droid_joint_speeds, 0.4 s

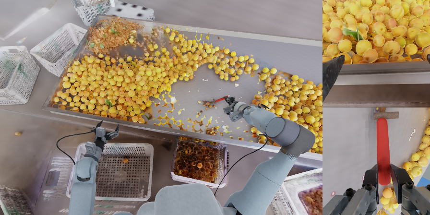R joints -115 -57 23 84 30 9 20, 683 -425 446, 79 12 -60, 50 44 75, 17. L joints 77 -46 -51 -121 -45 37 11, 539 323 522, 92 -27 -29, -29 -96 -2, 101. Camera 54 55 1492, 50 -3 -87, -9 -100 -1

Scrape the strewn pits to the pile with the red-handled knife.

[0.12, 0.03, -0.09, 0.21, -0.06, -0.09, 0.08, 1.00, 0.00, 0.00, 0.00, 0.00, 0.00, 0.00, 0.00, 0.00]
